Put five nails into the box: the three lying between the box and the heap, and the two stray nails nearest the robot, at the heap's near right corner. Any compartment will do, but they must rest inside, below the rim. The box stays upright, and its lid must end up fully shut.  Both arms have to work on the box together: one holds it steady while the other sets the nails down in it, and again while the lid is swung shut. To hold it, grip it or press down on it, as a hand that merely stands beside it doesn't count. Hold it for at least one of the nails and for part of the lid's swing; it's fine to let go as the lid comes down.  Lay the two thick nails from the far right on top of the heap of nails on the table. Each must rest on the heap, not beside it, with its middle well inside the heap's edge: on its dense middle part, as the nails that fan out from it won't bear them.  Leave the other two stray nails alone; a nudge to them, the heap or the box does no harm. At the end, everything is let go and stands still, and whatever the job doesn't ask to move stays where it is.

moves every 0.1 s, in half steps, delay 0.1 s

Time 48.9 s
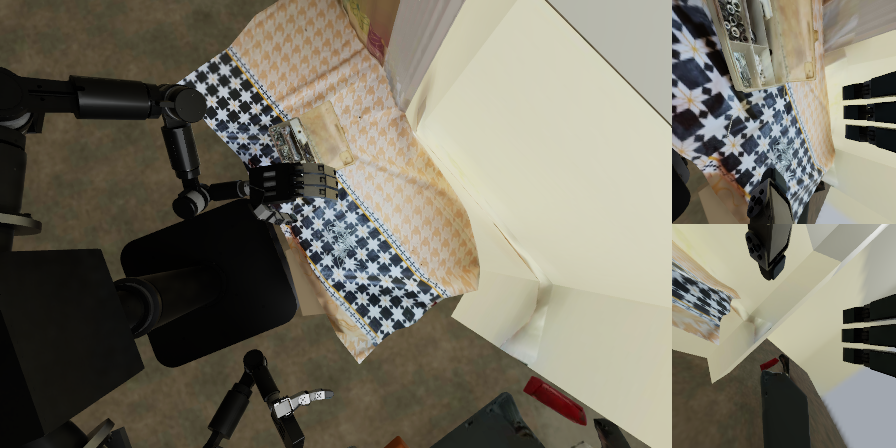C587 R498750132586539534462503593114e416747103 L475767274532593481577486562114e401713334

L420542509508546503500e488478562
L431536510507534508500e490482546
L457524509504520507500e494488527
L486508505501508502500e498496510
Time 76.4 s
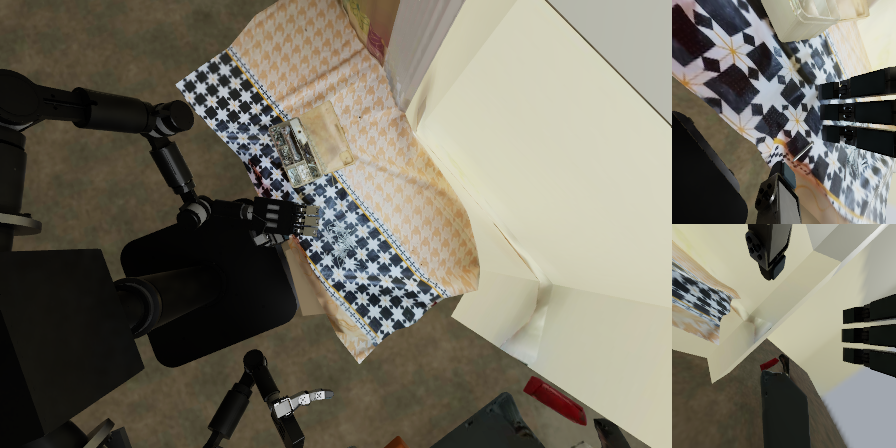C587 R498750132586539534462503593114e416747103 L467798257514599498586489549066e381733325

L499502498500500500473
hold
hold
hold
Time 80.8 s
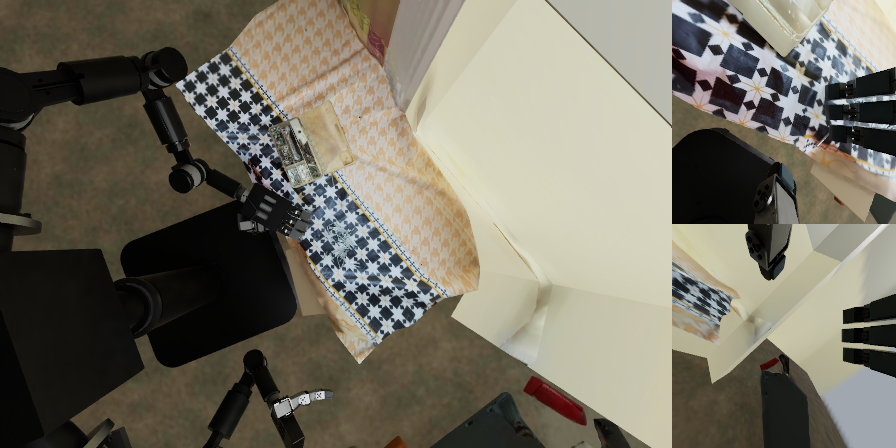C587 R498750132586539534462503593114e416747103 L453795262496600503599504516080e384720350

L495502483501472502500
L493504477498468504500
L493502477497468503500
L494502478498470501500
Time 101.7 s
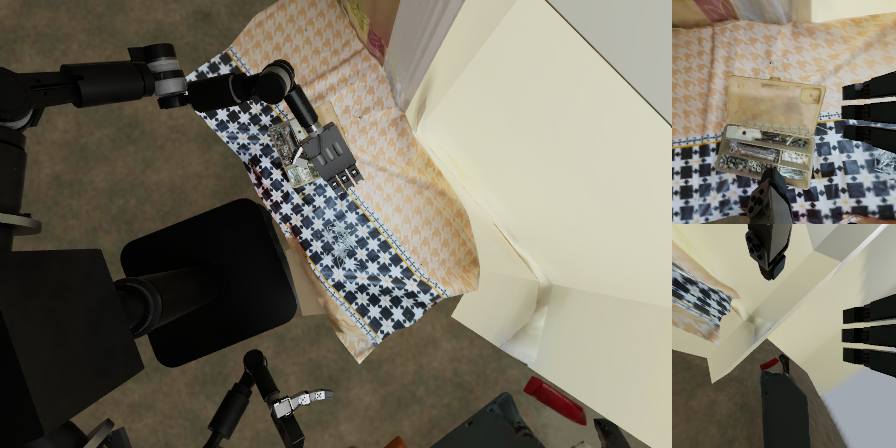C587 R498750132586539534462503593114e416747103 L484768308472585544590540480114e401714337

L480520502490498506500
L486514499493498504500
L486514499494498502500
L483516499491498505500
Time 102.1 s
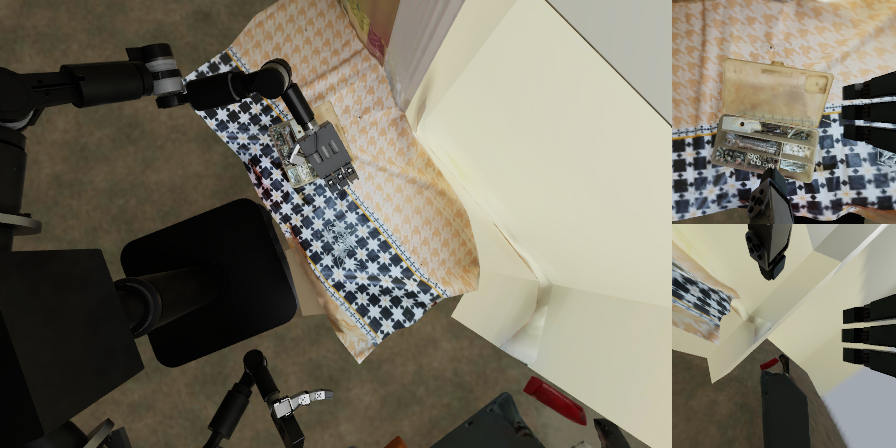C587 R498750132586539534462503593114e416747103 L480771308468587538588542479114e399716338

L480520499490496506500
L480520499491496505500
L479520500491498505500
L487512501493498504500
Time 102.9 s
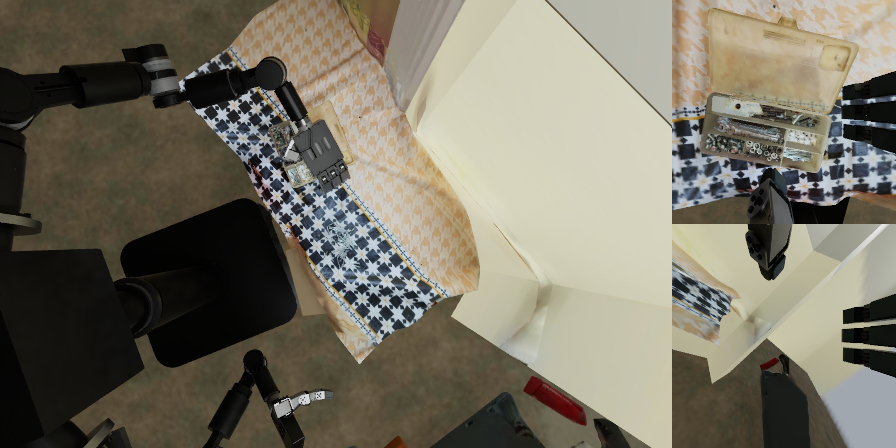C587 R498750132586539534462503593114e416747103 L473779308461588526586545476114e395720339

L479520500490496506500
L486512499493498504500
L492514497
L492524497
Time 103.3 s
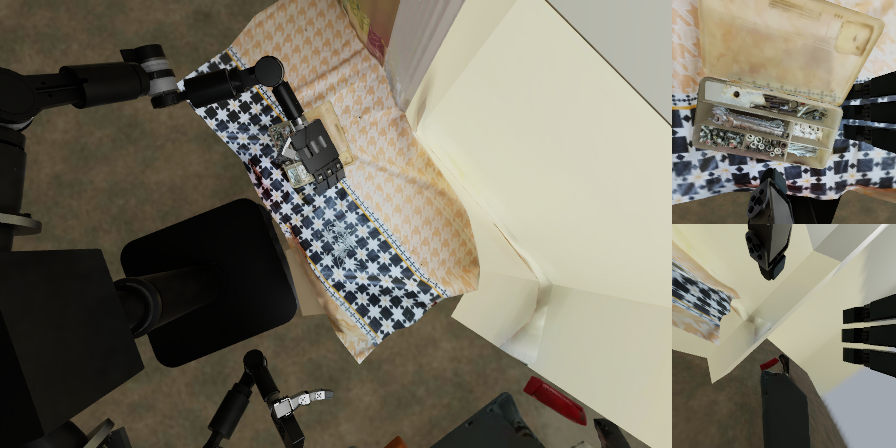C587 R498750132586539534462503593114e416747103 L470782308458588520585546476114e393721340

L490526495
L493514495
L499504498
hold
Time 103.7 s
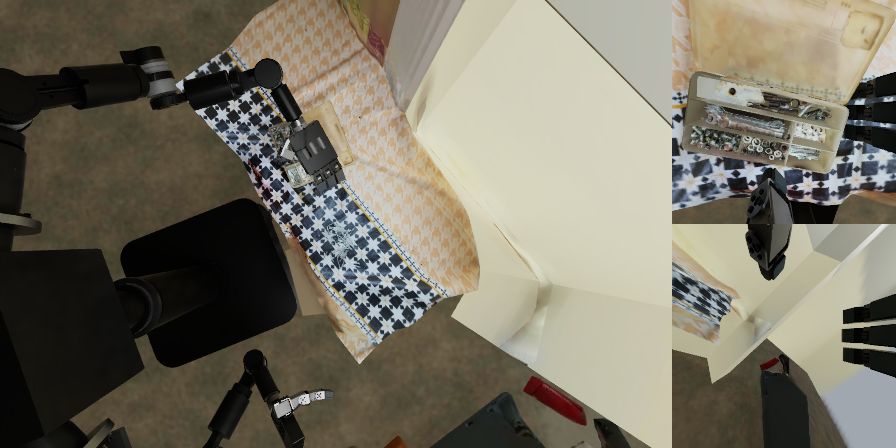C587 R498750132586539534462503593114e416747103 L469785308459589519586545476114e391723339

L496502490501496502500
L494502478501490502500
L494504476500490500500
L493504477500490500500
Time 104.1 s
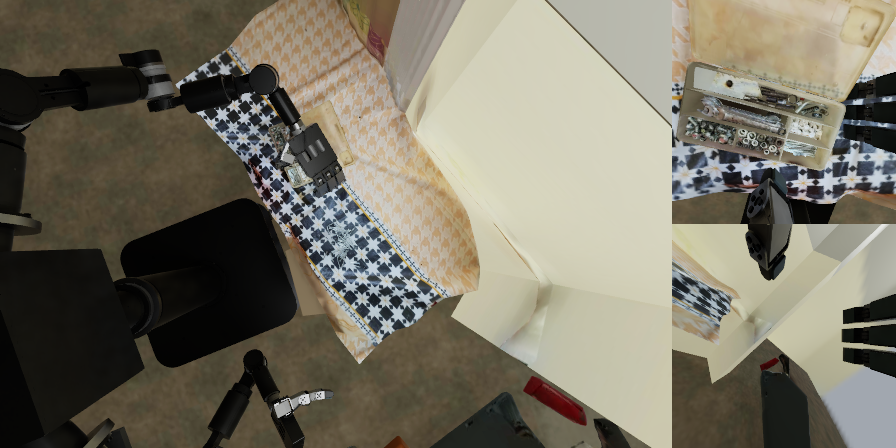C587 R498750132586539534462503593114e416747103 L469785305457589518587546480114e388726339

L492502475500488500500
L493504477500488500500
L496504477500488500500
L496502474500488500500
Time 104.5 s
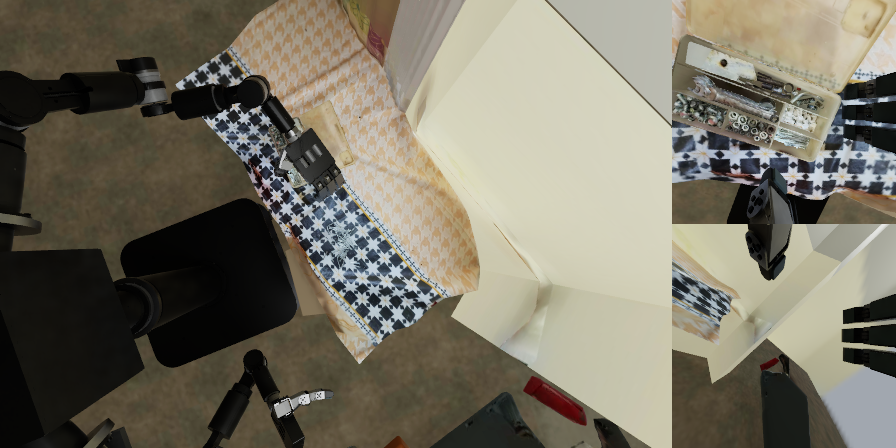C587 R498750132586539534462503593114e416747103 L468785299456589513588546489114e381732337

L494502476501490502500
L494504476503490500500
L496502474502488499500
L496504477500490500500
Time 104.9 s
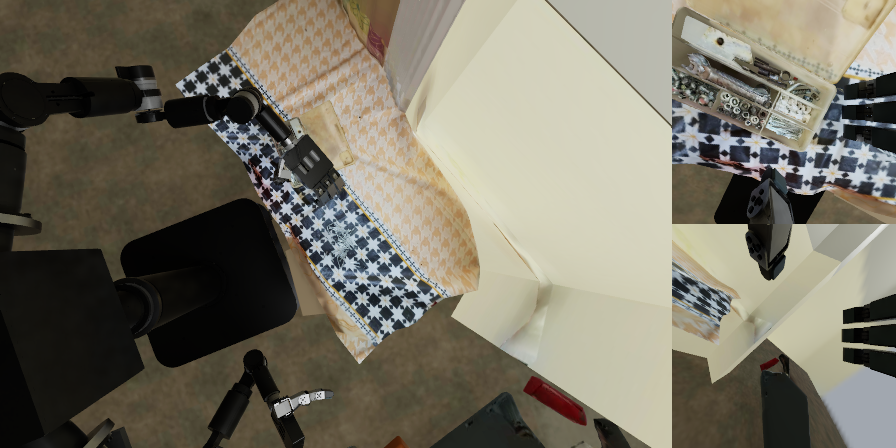C587 R498750132586539534462503593114e416747103 L467785294455589510589546496114e376735334

L496504477500490500500
L496502474500488500500
L497502476500490500500
L497502476501490502500
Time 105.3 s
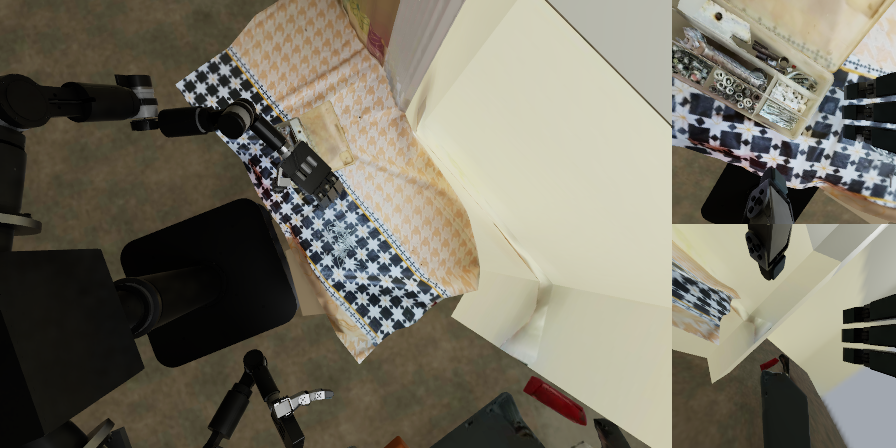C587 R498750132586539534462503593114e416747103 L467785289454589506589545503114e372738329

L497502473501488502500
L496502474500488500500
L497502476500488500500
L499502474500488500500
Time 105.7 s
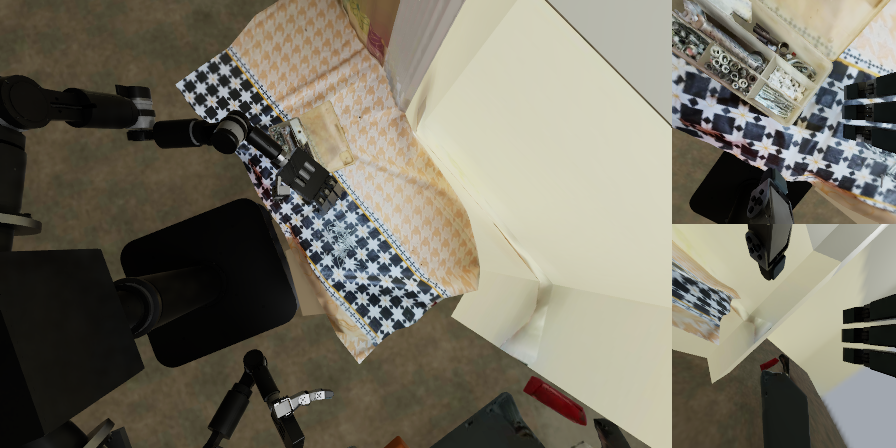C587 R498750132586539534462503593114e416747103 L466785283454589502588546511114e368741322

L499502474500490500500
L499502474500490500500
L497500473500488500500
L497502476500488503500
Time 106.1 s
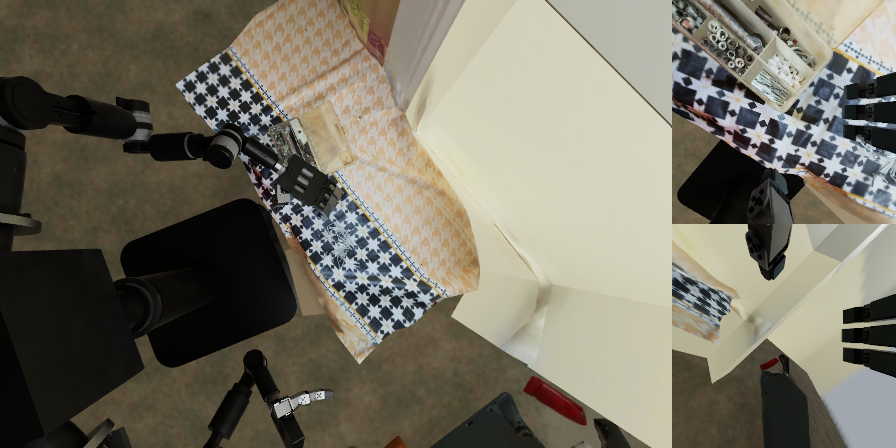C587 R498750132586539534462503593114e416747103 L466785278454589498587545519114e365743314

L500502476500490503500
L502500472500488500500
L499502474500488500500
L499502474500490500500
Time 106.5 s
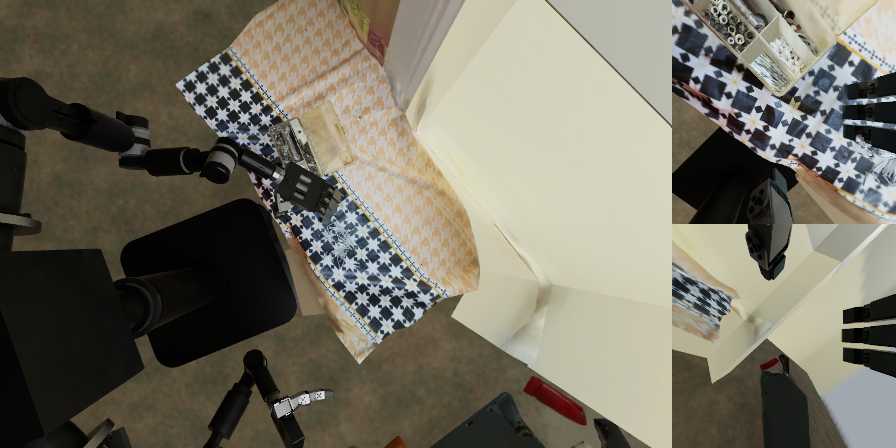C587 R498750132586539534462503593114e416747103 L467785273454589494585546526114e362743304

L500500473500488500500
L499500474498488501500
L500502476498490501500
L502502475500490500500
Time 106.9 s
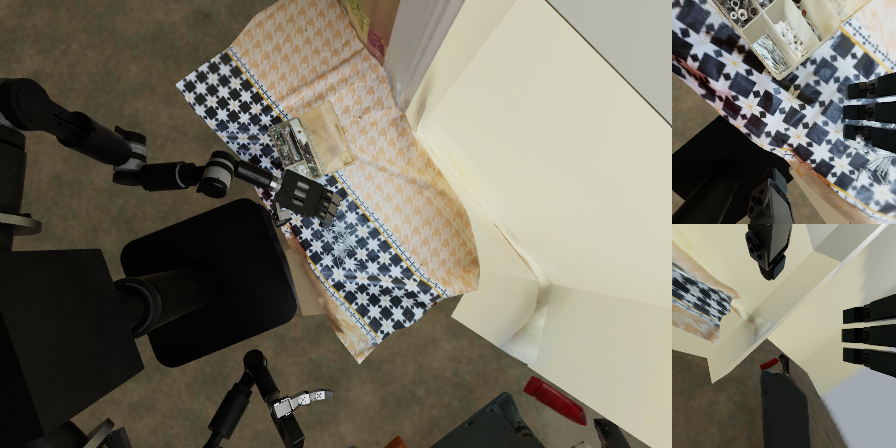C587 R498750132586539534462503593114e416747103 L467785266455589489582546534114e359742291

L503500473500488500500e492478424
L502500475500488500500e494474420
L502500472498488501500
L501500477498490501500
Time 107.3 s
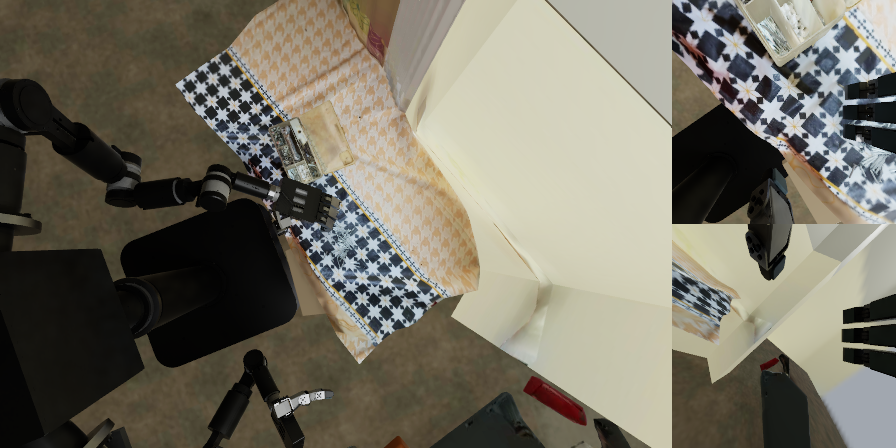C587 R498750132586539534462503593114e416747103 L467785262456589487580545540114e358738279

L500498482498494501500
L502494490
L506488498
L507478502
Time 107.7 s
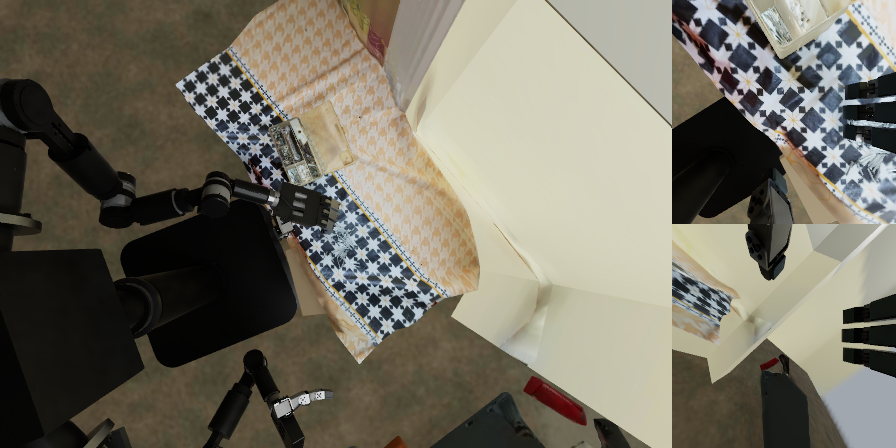C587 R498750132586539534462503593114e416747103 L467785260456588485578546543114e359731266

L507468502
L506464500
L503464497
L500480500
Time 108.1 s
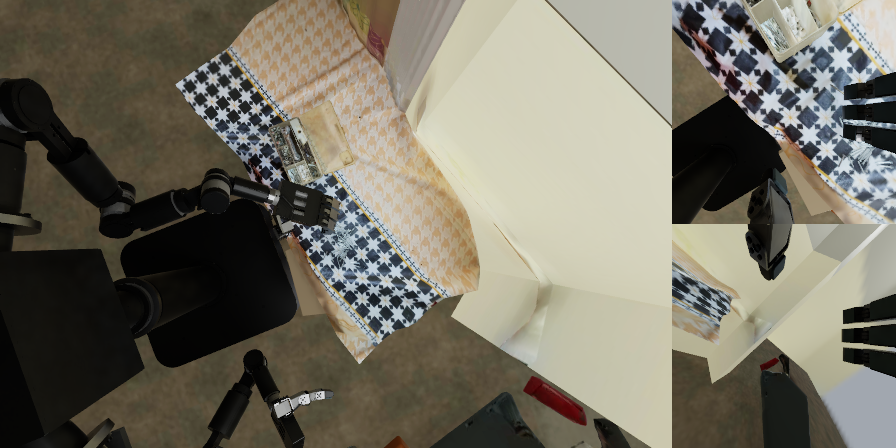C587 R498750132586539534462503593114e416747103 L468779259455588484578547542114e362727261

L500494500
hold
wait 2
L504496499500502497500e500502503
L517486498502504493500e502508511
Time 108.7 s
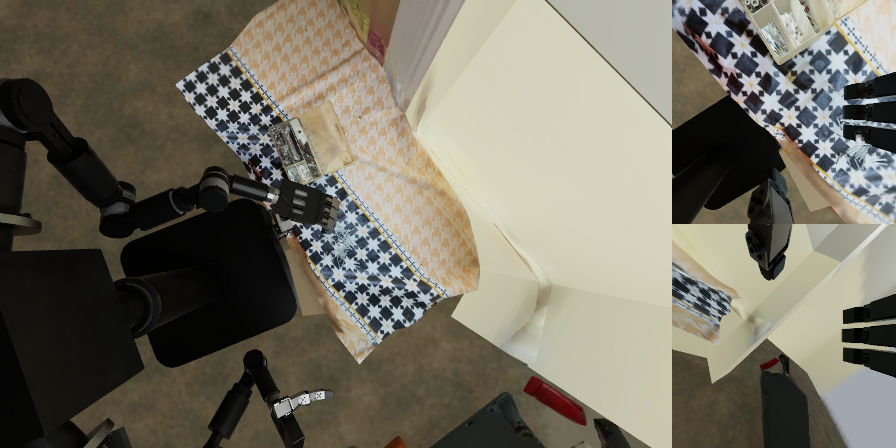C587 R498750132586539534462503593114e416747103 L468778260456588484578547541114e363727262

L533472495502506485500e506514522
L546460492506512476500e508520533
L555450486506516471500e511526546
L558442481506518468500e513530558
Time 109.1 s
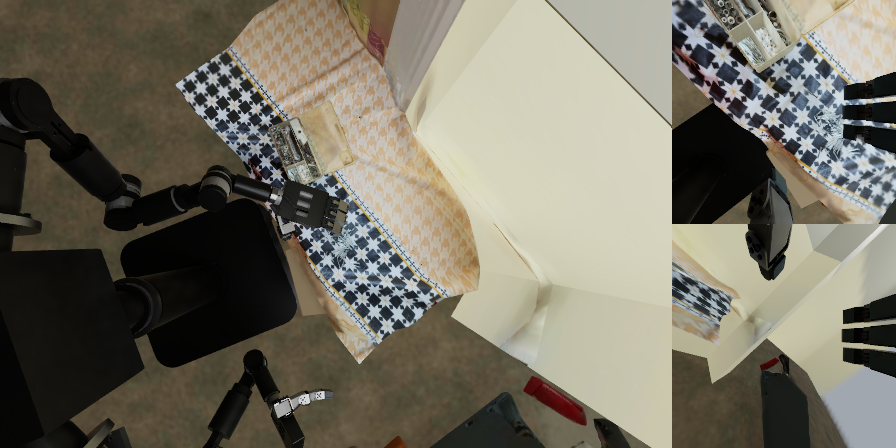C587 R498750132586539534462503593114e416747103 L476770258468594489586534537114e364730267

L553438475506520465500e516530566
L545436469508524464500e516530576
L536442465506526465500e520528586
L523452466506526468500e521522593
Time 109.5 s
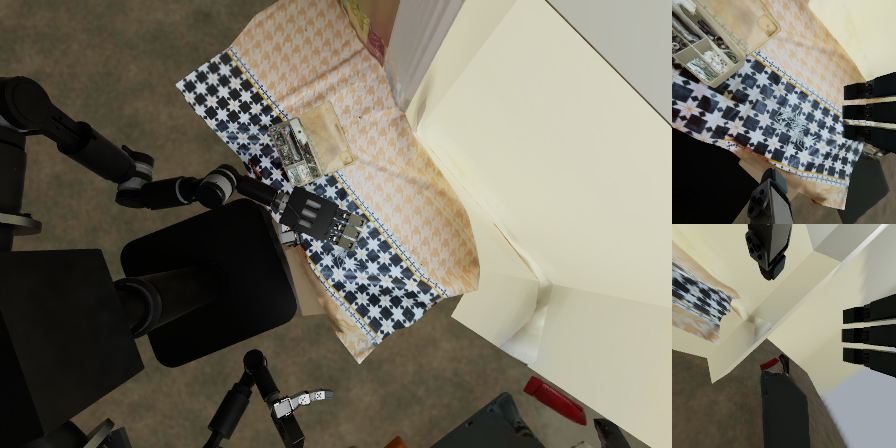C587 R498750132586539534462503593114e416747103 L487757252493600498597507523114e367736282

L509464468506526473500e522518601
L499482474507526478500e523510605
L488498484508524482500e519502606
L480514496506520489500e517496610
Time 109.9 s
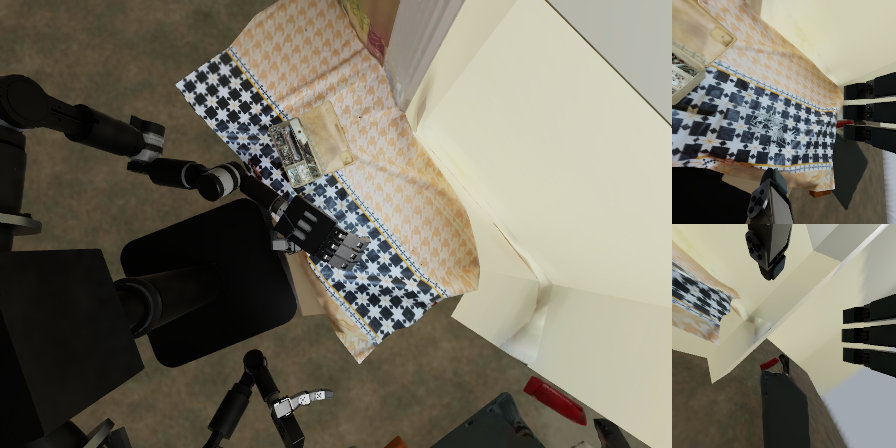C587 R498750132586539534462503593114e416747103 L488750245515599504599485500114e372739306

L478528511508516493500e516488609
L476540527509514498500e512482604
L475548538508510503500e508476597
L476552548508506506500e504472590
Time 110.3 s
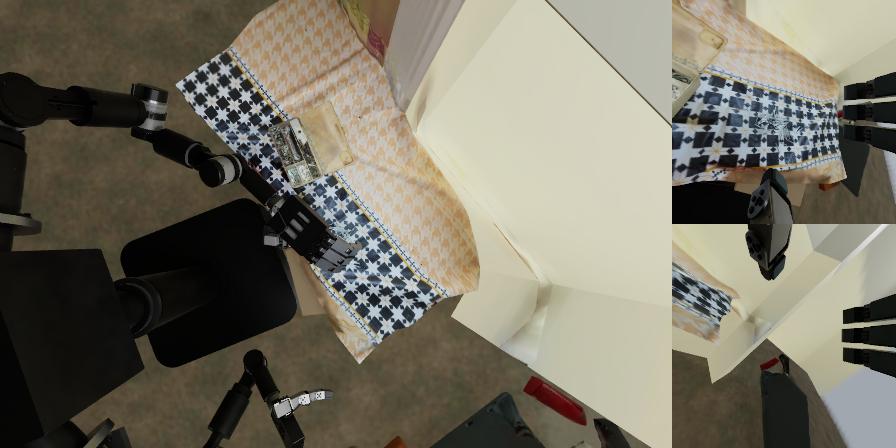C587 R498750132586539534462503593114e416747103 L483758249517598508598484489114e374736328

L476552558508502506500e500470582
L478548560505498509500e498470574
L481544557505498509500e498472561
L485536550507498508500e498476547
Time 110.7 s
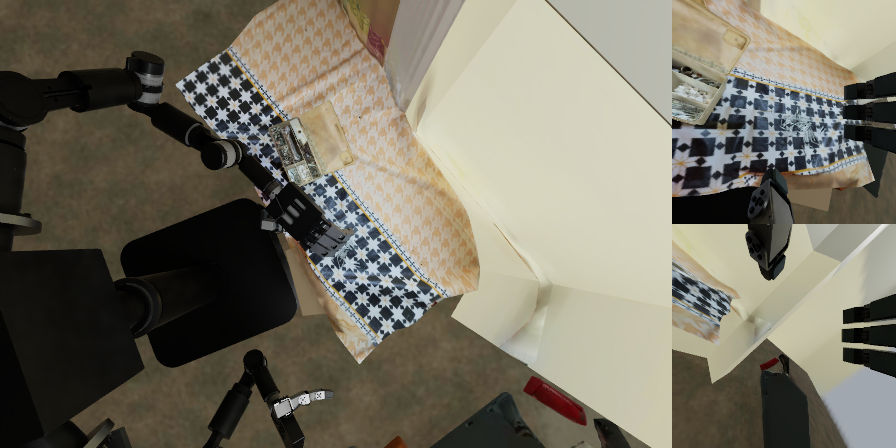C587 R498750132586539534462503593114e416747103 L478769261512598513599489488114e375731343

L488526537504498507500e498482534
L494514524e497490518
L498504510e498496507
hold
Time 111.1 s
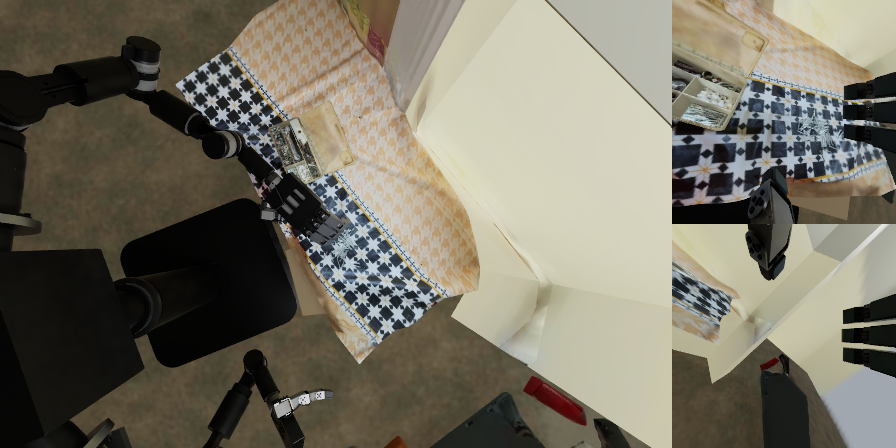C587 R498750132586539534462503593114e416747103 L476773267509598515599493488114e374728349

hold
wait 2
L500500497e503496503
L501496492497498500500e507494502
L502490485496498501500e511492501
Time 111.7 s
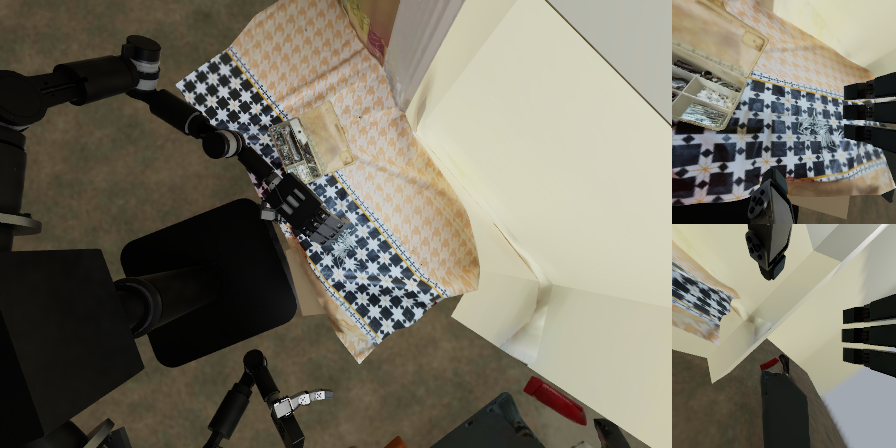C587 R498750132586539534462503593114e416747103 L476772266509599514599493489114e375727349

L504488478494500502500e517488501
L509486476491500502500e523484501
L506484473488498505500e527482503
L505484472488496508500e528478505
